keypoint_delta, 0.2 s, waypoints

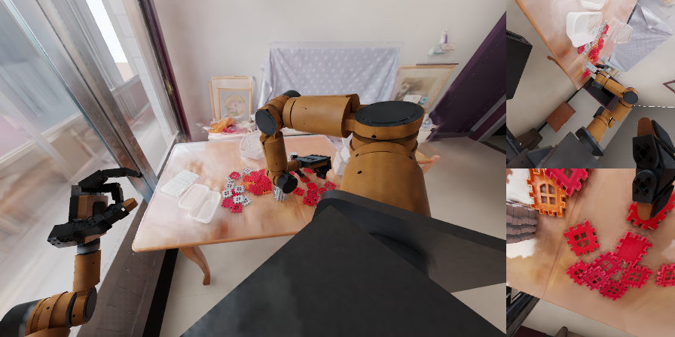R 333 661 669, 12 98 -19, -98 14 11, 69, tips -94 -71 151, -118 -143 154, -93 -160 151, -38 -91 41, -19 -109 34. L -334 357 302, 97 -2 26, -26 -10 96, 69, tips -93 70 152, -117 143 154, -92 160 151, -37 91 42, -18 109 35. Base. Head -38 42. Camera 686, 0 66 75, 100 0 0

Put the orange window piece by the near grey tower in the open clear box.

R498490502495500501503499500i500499500m500500500r500500501 L500500500501501496499500504t500500500i500500500m500500500r500500500l500500500 B500500500 E500500
